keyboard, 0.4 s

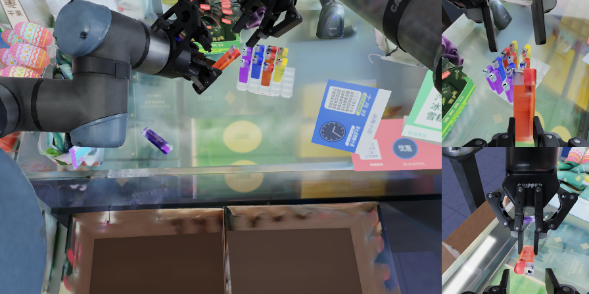R 54 550 525, -56 73 -38, -58 -3 82, 40. L -8 610 490, 56 74 38, 46 10 -88, 21. Camera 751, 1 89 46, 100 -1 0

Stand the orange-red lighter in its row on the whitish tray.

R> x1 L> x21
